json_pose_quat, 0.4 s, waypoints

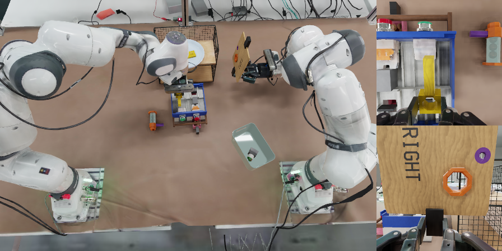R 500 -237 137, -3 100 0, 100 3 0, 26. L 408 48 116, -3 1 -100, -5 100 1, 32. Camera -185 17 1055, 40 -1 -91, -4 -100 -1
{"right": {"position": [0.500, -0.237, 0.137], "rotation": [0.508, -0.492, -0.506, -0.494], "gripper": 0.026}, "left": {"position": [0.408, 0.048, 0.116], "rotation": [0.016, 0.027, -0.999, -0.007], "gripper": 0.032}}

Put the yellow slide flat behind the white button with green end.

{"right": {"rotation": [0.508, -0.489, -0.506, -0.497], "gripper": 0.000}, "left": {"position": [0.409, 0.042, 0.102], "rotation": [0.021, 0.029, -0.999, 0.001], "gripper": 0.000}}
